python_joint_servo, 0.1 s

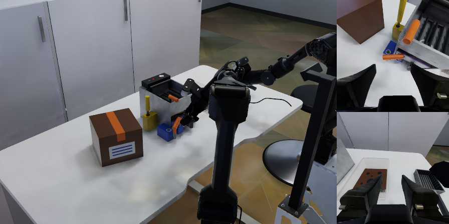R joints -4 93 -39 -7 -26 3, 441 -300 113, 92 -2 -40, 2 -100 7, 44. L joints -52 107 -88 36 65 -94, 354 33 114, 54 22 -81, 46 -89 7, 81. Camera -366 801 762, 63 -58 -52, -68 -73 0
right.servo_j([-0.067, 1.630, -0.688, -0.128, -0.460, 0.046])
right.gripper.move(0.044)
left.servo_j([-0.902, 1.875, -1.535, 0.625, 1.137, -1.646])
left.gripper.move(0.081)

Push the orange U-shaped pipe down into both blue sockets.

right.servo_j([-0.230, 1.636, -0.687, -0.445, -0.491, 0.274])
right.gripper.move(0.045)
left.servo_j([-0.903, 1.873, -1.535, 0.627, 1.138, -1.648])
left.gripper.move(0.082)
